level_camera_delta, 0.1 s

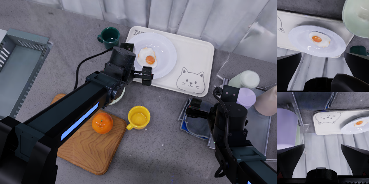R 232 613 197, 11 65 75, -97 -9 22, 84. L -14 645 323, 26 78 57, -96 17 20, 84. Camera 778, 1 93 36, 100 -1 0

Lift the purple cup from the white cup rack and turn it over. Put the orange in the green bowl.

R516495494500504498499 L480494468497513505501
